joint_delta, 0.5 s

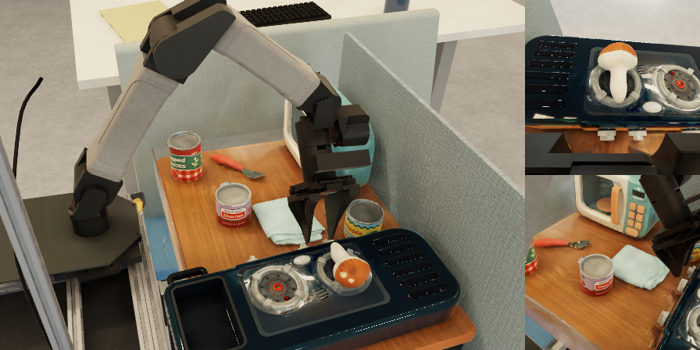R joints -4 124 83 -52 45 85, 372 -116 36, -8 -70 -71, -100 1 10, 42. Camera 52 -715 692, 26 74 -62, 95 -33 1

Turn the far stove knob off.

R512401334744521522499
